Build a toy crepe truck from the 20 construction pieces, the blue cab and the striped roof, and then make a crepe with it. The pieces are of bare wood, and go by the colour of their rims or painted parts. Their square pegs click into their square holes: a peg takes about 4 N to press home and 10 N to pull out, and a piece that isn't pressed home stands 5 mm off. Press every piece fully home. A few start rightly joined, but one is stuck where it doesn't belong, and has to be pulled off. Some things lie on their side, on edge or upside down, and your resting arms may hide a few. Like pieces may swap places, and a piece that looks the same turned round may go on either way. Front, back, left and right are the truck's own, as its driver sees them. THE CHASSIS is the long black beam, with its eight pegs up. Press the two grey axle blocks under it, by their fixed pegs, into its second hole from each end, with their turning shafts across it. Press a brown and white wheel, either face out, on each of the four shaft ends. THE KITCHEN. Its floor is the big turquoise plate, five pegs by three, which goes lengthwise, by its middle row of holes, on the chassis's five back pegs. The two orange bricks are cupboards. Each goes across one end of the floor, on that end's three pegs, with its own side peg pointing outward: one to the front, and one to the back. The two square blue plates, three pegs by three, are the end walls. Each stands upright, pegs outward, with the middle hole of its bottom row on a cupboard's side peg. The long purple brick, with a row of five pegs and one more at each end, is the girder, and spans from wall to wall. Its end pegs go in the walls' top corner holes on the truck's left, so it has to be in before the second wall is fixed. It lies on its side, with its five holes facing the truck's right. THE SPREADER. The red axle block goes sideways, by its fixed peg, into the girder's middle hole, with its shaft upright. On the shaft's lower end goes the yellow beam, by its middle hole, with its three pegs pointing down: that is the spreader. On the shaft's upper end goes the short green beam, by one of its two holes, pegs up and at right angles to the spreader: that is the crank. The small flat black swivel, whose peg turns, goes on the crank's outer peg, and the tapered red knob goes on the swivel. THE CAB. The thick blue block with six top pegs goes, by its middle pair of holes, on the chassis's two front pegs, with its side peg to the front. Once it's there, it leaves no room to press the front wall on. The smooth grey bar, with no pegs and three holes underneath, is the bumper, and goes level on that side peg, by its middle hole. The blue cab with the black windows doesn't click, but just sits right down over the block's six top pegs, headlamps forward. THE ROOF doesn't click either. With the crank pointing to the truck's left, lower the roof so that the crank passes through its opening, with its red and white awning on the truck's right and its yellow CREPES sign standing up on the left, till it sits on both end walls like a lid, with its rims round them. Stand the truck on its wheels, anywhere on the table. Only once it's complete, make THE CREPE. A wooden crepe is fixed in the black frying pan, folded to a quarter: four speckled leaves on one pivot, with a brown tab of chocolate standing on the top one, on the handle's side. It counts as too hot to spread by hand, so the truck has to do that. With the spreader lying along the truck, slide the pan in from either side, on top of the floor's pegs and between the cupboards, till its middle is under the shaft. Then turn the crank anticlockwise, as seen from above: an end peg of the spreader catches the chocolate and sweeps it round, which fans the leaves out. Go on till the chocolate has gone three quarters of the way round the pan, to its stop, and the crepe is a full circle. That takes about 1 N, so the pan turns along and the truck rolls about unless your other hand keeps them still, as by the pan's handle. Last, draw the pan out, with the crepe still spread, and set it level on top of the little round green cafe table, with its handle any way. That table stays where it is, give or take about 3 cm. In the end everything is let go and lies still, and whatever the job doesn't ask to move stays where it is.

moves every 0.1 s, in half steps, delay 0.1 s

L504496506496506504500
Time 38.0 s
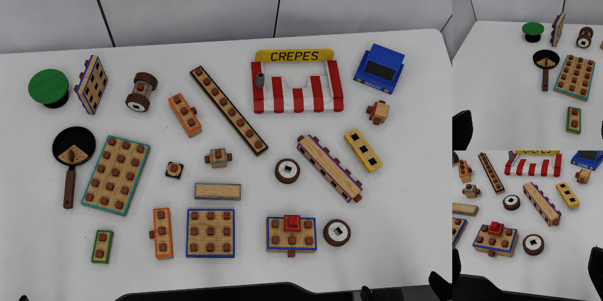C567 R561675274480553582598510518099 L415667264488551585599498515099

L507490514494510506500
L514482527489520509500
L520476537485528513500
L527472552485536515500
L530470558483540517500
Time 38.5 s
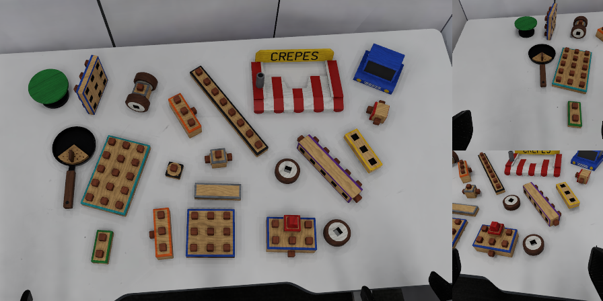C567 R561675274480553582598510518099 L417664270496559581600508499099

L536474564485542517500
L538476568485542517500
L542482571485542517500
L544488573485542517500
L543494575487540517500
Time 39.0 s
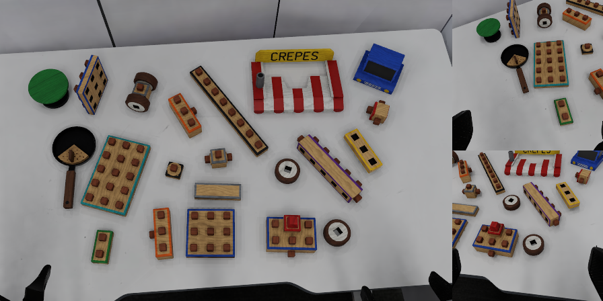C567 R561675274480553582598510518099 L425662282509568572594518472099

L547500577487544517500
L555510576487542513500
L558520572485542513500
L543514549492528507500
L541526543490528507500
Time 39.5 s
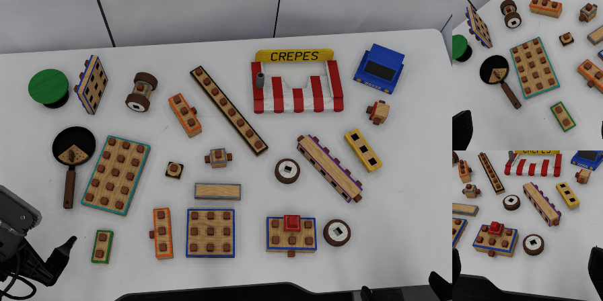C567 R561675274480553582598510518099 L433665295519578560580523445099

L548538541488532507500
L540532535488526505500
L544540531488526507500
L548550531486528507500
L542542527488524505500
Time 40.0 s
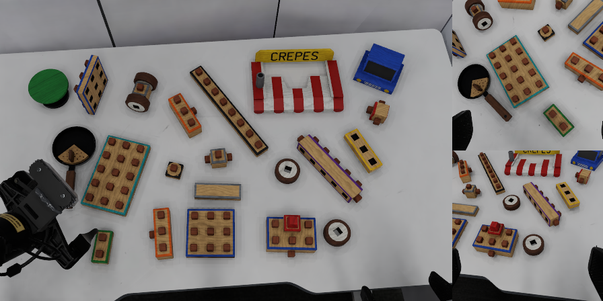C567 R561675274480553582598510518099 L442675302524586546565521427099

L543548525488528507500
L549556523486530507500
L543546519488526505500
L545552515488526505500
L549560513486528505500
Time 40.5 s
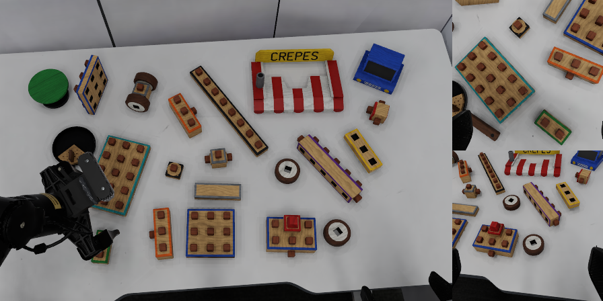C567 R561675274480553582598510518099 L448685305525591533551517415099

L545554511488526503500
L546560507488528503500
L548564505486528505500
L544560505488526503500
L542562499486526503500
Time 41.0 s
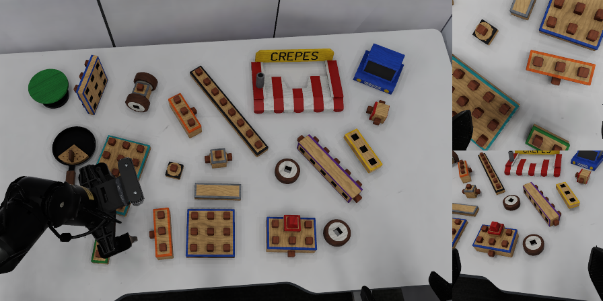C567 R561675274480553582598510518099 L457700305525595517531509405099

L540560496488524503500
L538556494488522503500
L530544496492518502500
L526536498494514500500
L522530499496510500500
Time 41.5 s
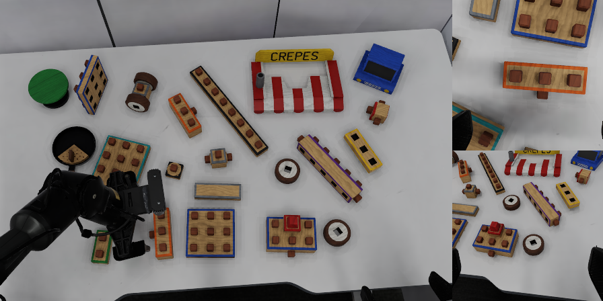C567 R561675274480553582598510518099 L461710304524597507518503402099

L520528499496506500500
L518524499
L516520499496504498500
L514520497496504498500
L514520495496504500500
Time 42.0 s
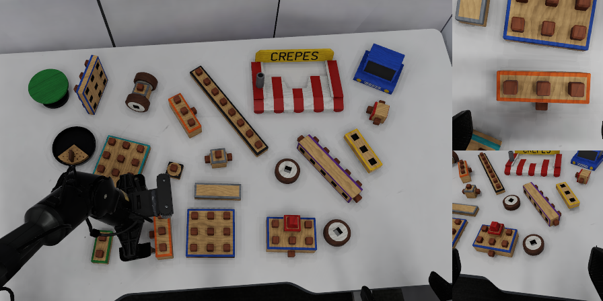C567 R561675274480553582598510518099 L463714304524597505514502401099

L514520495
L512516495496502500500
L508512496
L506510494
L506506496
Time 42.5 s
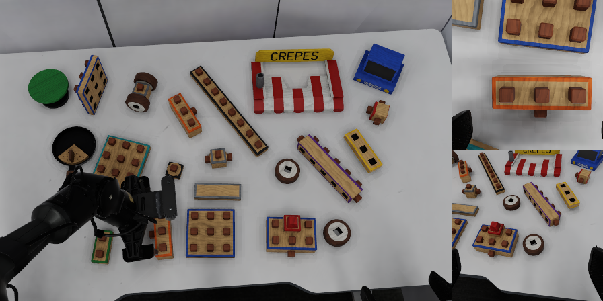C567 R561675274480553582598510518099 L464716304523597505513501401099

L506506496
L506506496
L506504496
L504502498
hold
hold
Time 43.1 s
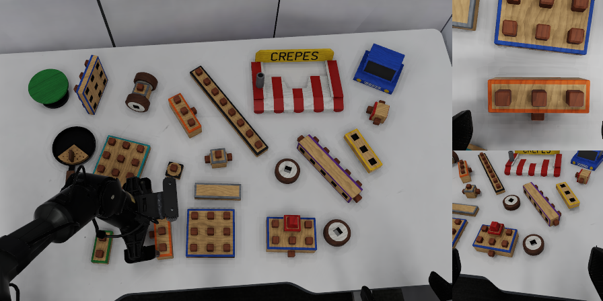C567 R561675274480553582598510518099 L465717303524597503513500401099

hold
L504506500
L506512500
L508516498
L508518498
L506518496
L506520494
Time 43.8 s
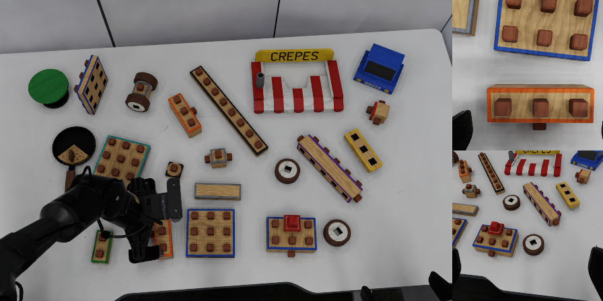C567 R561675274480553582598510518099 L467719304524597504513501401099

L504518494498500498500
L500512494
L498506496
L496504496
L494504498
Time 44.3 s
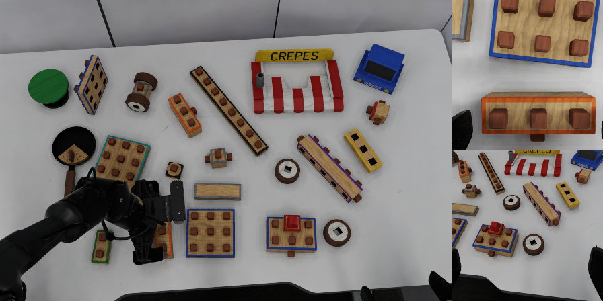C567 R561675274480553582598510518099 L468721304525597503512500401099

L494504498
L494504498
L496502498
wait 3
L498504500
L498508500
L502516500
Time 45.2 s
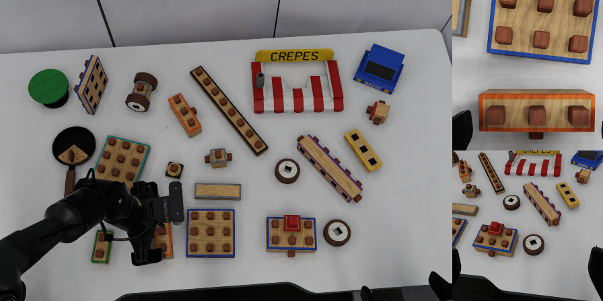C567 R561675274480553582598510518099 L467722303525597503513500401099

L504520500
L506520500
L508518500
L508516500
L508512498
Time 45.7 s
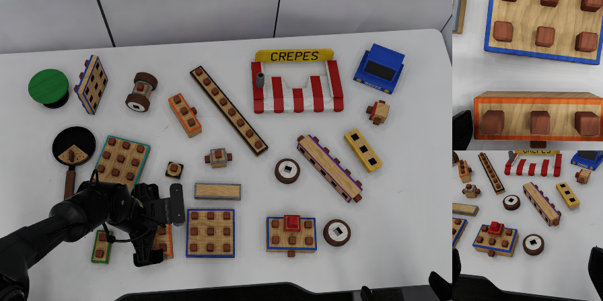C567 R561675274480553582598510518099 L468725304525597503514500401099

L508512498
L508512498
L506508496
L506504496
L504502496
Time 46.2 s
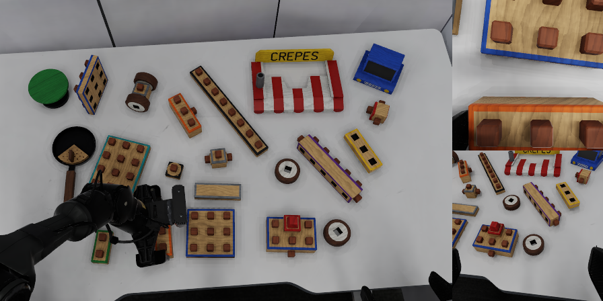C567 R561675274480553582598510518099 L468727304525597503514500401099

L504500496
L504500496500502502460
L504500498500502502460
L504500498500502502460
L502500498500502502460
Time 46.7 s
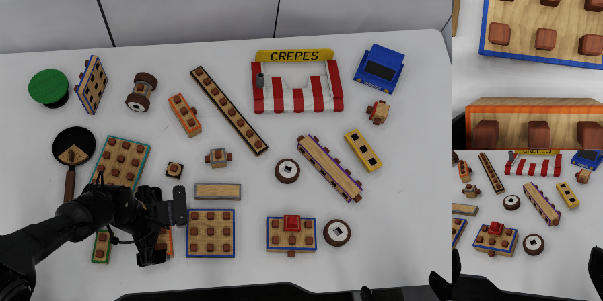C567 R561675274480553582598510518099 L468727303525597503513500401095

L502500498500500500460
hold
hold
hold
hold
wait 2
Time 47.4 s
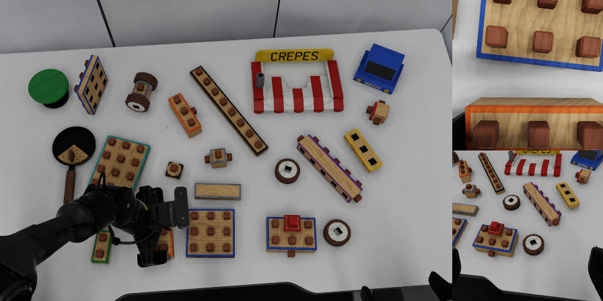C567 R561675274480553582598510518099 L469728303525597503512500401095

hold
L498482502
L498466502
L488444497500494500490
L480426497504490500490
L461424490506476500490
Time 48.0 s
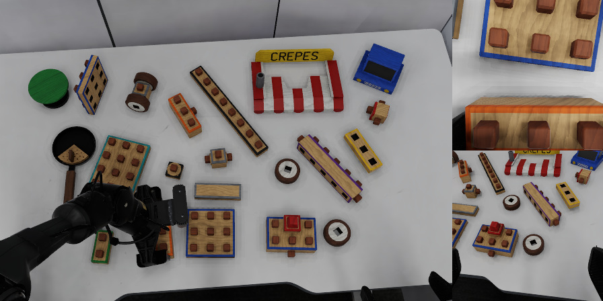C567 R561675274480553582598510518099 L468720302525597505517500402095

L443432482508464500490
L435452482506456500490
L435464486504454500490
L442476502504454500490
L447482513502454500490
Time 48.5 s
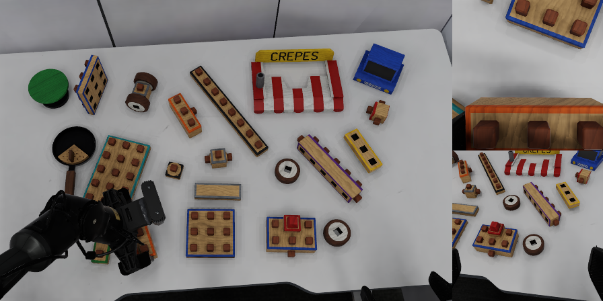C567 R561675274480553582598510518099 L457712299522597514546503411095

L453486521502454498490
L454486527504452498490
L456486529504452498490
L456484531506452498490
L456484533506452498490
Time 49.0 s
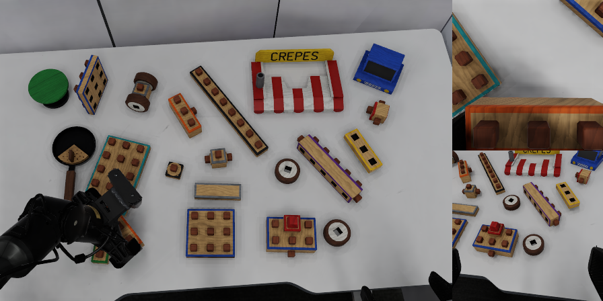C567 R561675274480553582598510518099 L449711303517597519571501429095

L456486535506452498490
L457492543506452498490
L461496554504454498490
L466504564502458498490
L474510565502466500490
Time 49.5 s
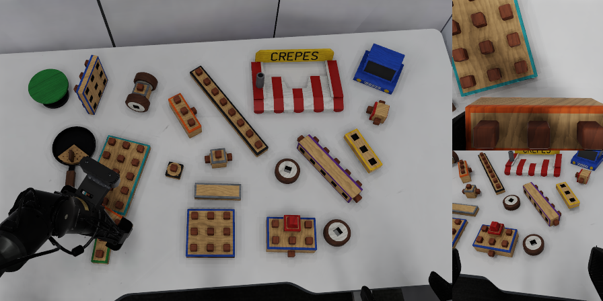C567 R561675274480553582598510518099 L441712311510597522591500458095

L478512559502472500490
L481508549502478500490
L486510539504484500490
L488510531504490502490
L488508527504492502490
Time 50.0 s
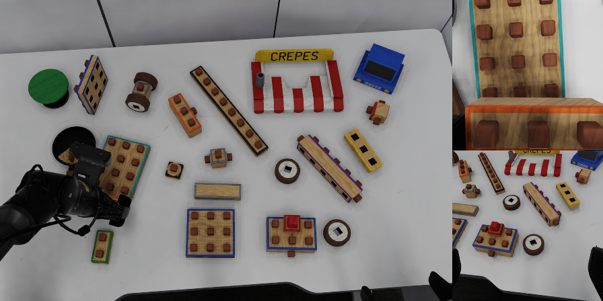C567 R561675274480553582598510518099 L439716317507597521596499470095

L488506527504494502490
L488504525506494500490
L490506525506496500490
L490506525506496500490
L491502521506496500490
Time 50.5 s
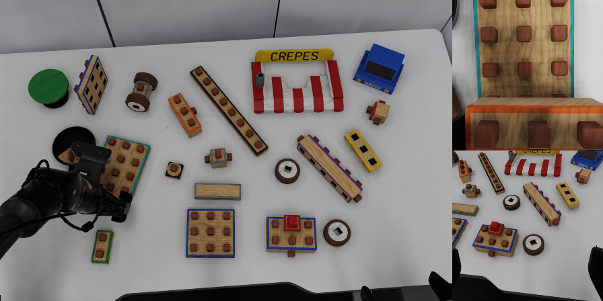C567 R561675274480553582598510518099 L438720319506598521596499474095

L493494520506498500490
L493490518506498500490
L493490516
L493492514
L493492514
L495492512
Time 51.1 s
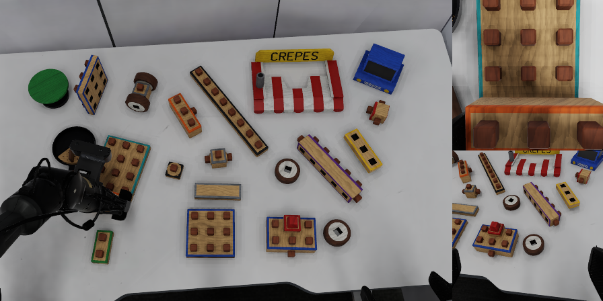C567 R561675274480553582598510518099 L438720320506597522597499475095

L498494508
L498496504
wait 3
L498502498
L496504496
L496508496
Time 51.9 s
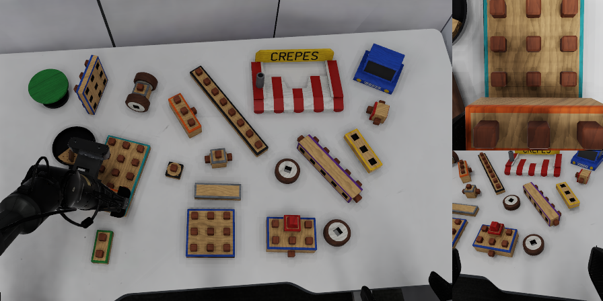C567 R561675274480553582598510518099 L437719322506597524597500475095

L496510492
L498510492
L498510492
L500508492
L500508492
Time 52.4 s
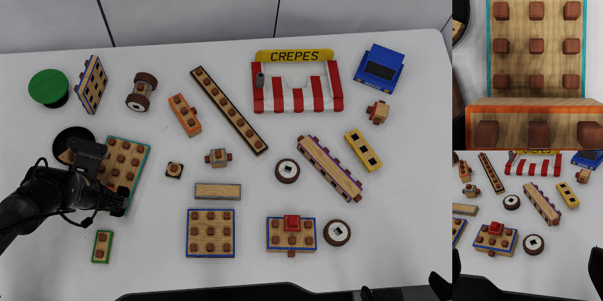C567 R561675274480553582598510518099 L437719322506597525597500476095

L499508490
L499510490
L498508492
L500504496
hold
hold
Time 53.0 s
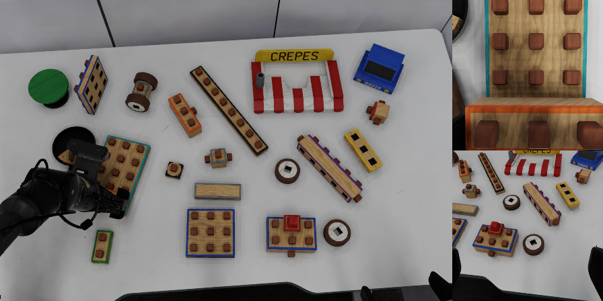C567 R561675274480553582598510518099 L437720321506597524597500475095

L500502498
hold
L500504498
L500504500
hold
L500502500
L500502500
L500504500
L500504500
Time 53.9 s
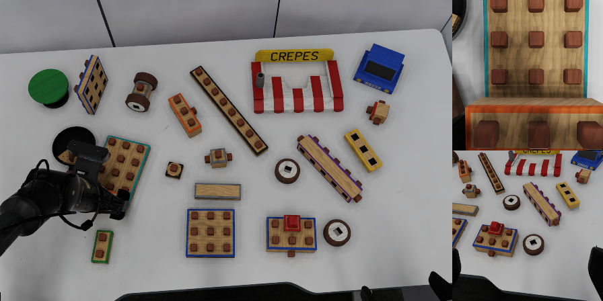C567 R561675274480553582598510518099 L437721321506597524597500475095

L500504498
L500504498
L500506498
L500506498
L498506498
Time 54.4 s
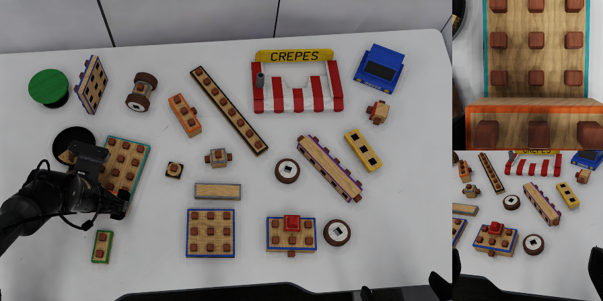C567 R561675274480553582598510518099 L437722321506597524597500475095

L498506498
L500506498
L500506498
L500504498
L500504498
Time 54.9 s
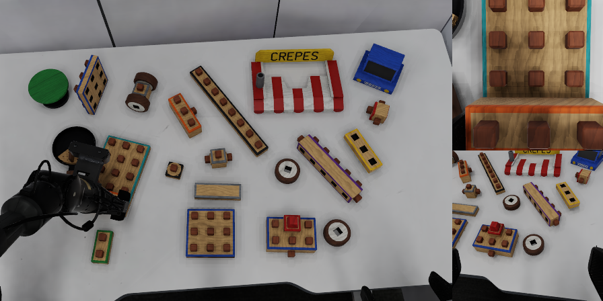C567 R561675274480553582598510518099 L437722321506597524597500475095

hold
L500504498
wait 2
L497524482492498502490
L492544465484498503490
L491554453478500505490
L488566441472500504490
L489560443474500504490
L491550449478500505490
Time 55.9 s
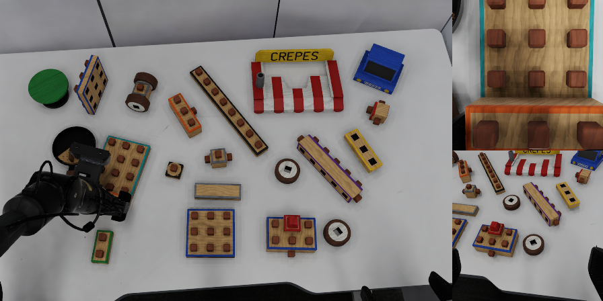C567 R561675274480553582598510518099 L437724321506597524597500475095

L491546449478500505490
L491546451478500505490
L494528470486500503490
L497510488496500502490
L500502498500500500490
L502496504502500500490
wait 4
L498500500500498500514
L498500500500498500505
hold
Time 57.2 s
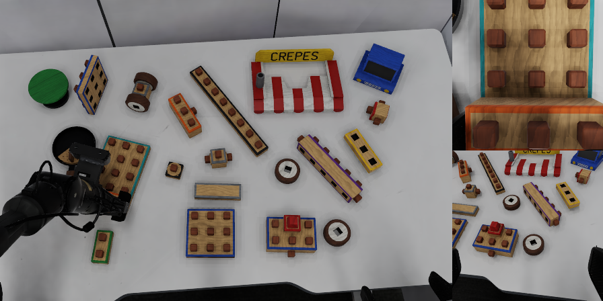C567 R561675274480553582598510518099 L437724321506597524597500475098

hold
L500496502
L500496502
L500482498
L498468494
L497448486
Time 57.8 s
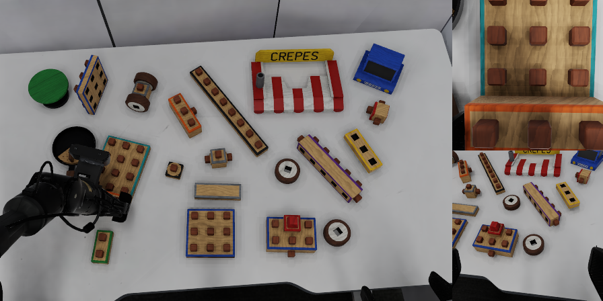C567 R561675274480553582598510518099 L437723321506597524597500476099

L495432480
L497448486
L498468494
L500484500
L500490500
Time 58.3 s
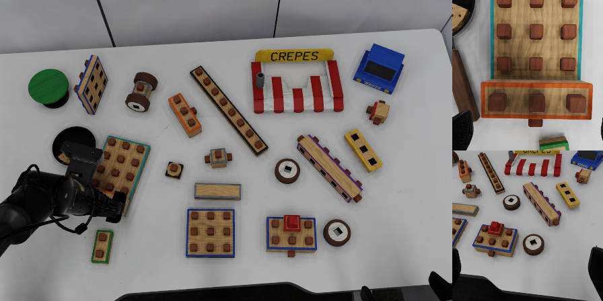C567 R561675274480553582598510518099 L436716318506597523597500476099

L500490502
L500490502
L500492502
L500494502
hold
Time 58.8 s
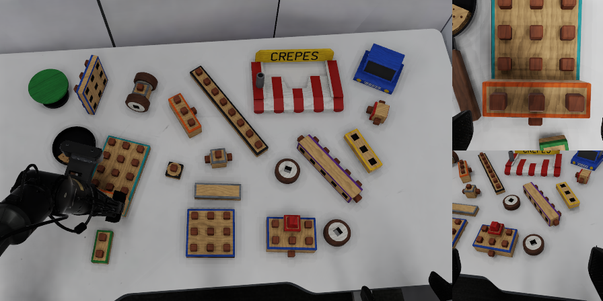C567 R561675274480553582598510518099 L436715318506597524597500476099

hold
hold
hold
L507494516502506498500
L516488533504510498500
L525482554506516496500
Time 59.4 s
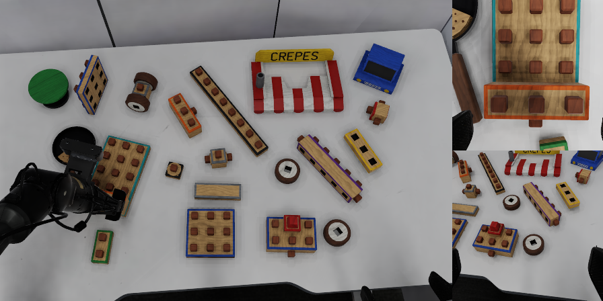C567 R561675274480553582598510518099 L437712322507596527596501473099

L534482564506520494500
L531488554504518496500
L533488556504518496500
L536488560504520494500
L540486565506522494500
